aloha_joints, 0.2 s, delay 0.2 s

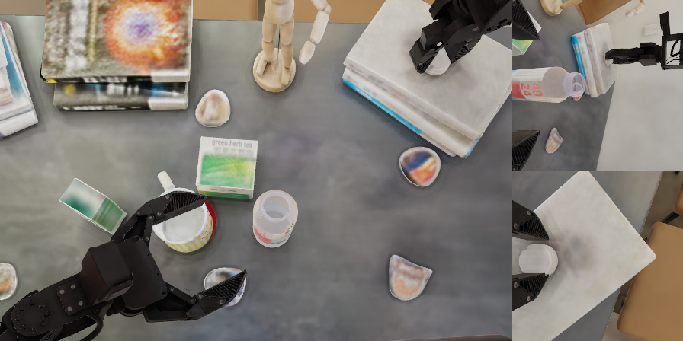R joints -89 -26 102 -50 -116 74 -18, 530 -219 100, 1 1 -100, 34 -94 0, 40. L joints 51 56 1 -144 23 9 -17, 247 77 175, 46 -80 -38, -87 -50 0, 100. Camera 150 43 849, 26 1 -97, 3 -100 0
[0.893, 0.982, 0.025, -2.510, 0.396, 0.156, -0.305, 0.93, -1.558, -0.448, 1.775, -0.874, -2.021, 1.300, -0.319, 0.37]

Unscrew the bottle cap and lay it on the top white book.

[0.893, 0.982, 0.025, -2.510, 0.396, 0.156, -0.305, 0.93, -1.579, -0.430, 1.855, -0.867, -2.059, 1.268, -0.299, 0.65]
